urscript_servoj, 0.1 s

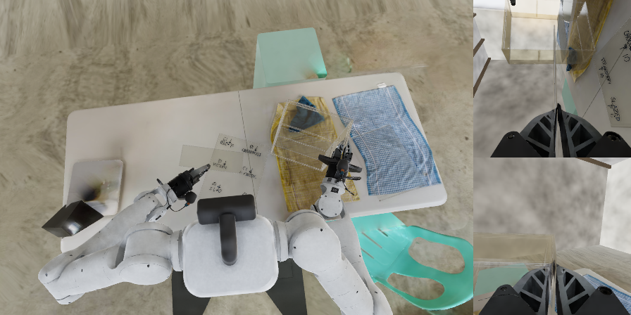R joints -148 -58 110 -130 32 -15 -33, 336 -437 307, 90 -43 3, -43 -90 2, 3. L joints 116 -24 -64 -120 56 -10 18, 307 68 212, 57 -81 -17, -11 13 -98, 2. Camera -31 -19 1291, 32 -2 -95, -9 -100 -1
servoj([-2.5786, -1.0101, 1.9234, -2.2762, 0.5539, -0.2561, -0.5728]) # right
rq_move(246) # right
servoj([2.0200, -0.4252, -1.1160, -2.1027, 0.9705, -0.1759, 0.3085]) # left
rq_move(247) # left

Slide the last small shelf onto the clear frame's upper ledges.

rq_move(255) # right
servoj([1.9462, -0.4950, -1.0746, -2.1374, 1.0103, -0.1862, 0.2146]) # left
rq_move(255) # left
